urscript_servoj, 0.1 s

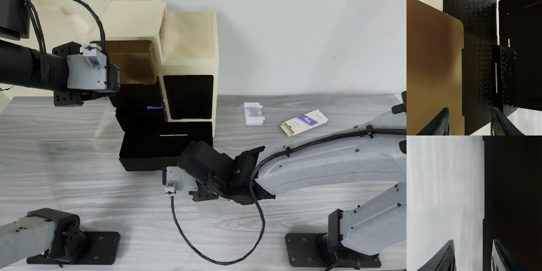R joints 69 91 41 -3 16 -35, 172 29 51, 45 44 -77, 85 4 52, 31. L joints -11 60 71 -59 19 80, 258 193 292, 57 -45 -69, -78 -2 -63, 35. Camera -85 -8 573, 60 1 -80, 1 -100 -1
servoj([1.2099, 1.5879, 0.7125, -0.0545, 0.2738, -0.6181]) # right
rq_move(173) # right
servoj([-0.1930, 1.0418, 1.2408, -1.0226, 0.3367, 1.3922]) # left
rq_move(164) # left

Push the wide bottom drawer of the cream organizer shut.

servoj([1.1307, 1.6549, 0.7343, 0.0994, 0.2384, -0.7335]) # right
rq_move(171) # right
servoj([-0.1681, 1.1237, 1.2625, -0.8911, 0.3743, 1.4163]) # left
rq_move(162) # left
